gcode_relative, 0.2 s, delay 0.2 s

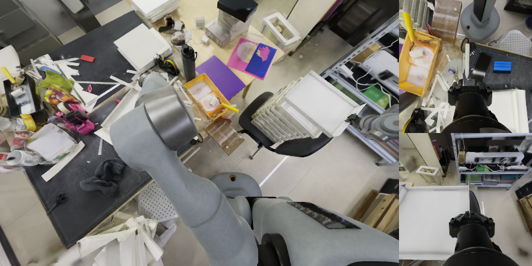R 462 -485 143, 36 -39 -84, -73 -69 1, 5. L 486 469 113, -3 -4 -100, -81 59 0, 40. Camera 200 311 872, 25 0 -97, 1 -100 0

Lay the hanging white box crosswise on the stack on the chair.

T1 G91 G1 X-0.4 Y-1.0 Z-5.8 A0.1 B0.0 C-0.2 S0.0
T2 G91 G1 X0.9 Y-1.0 Z-0.2 A0.0 B0.0 C0.0 S39.8
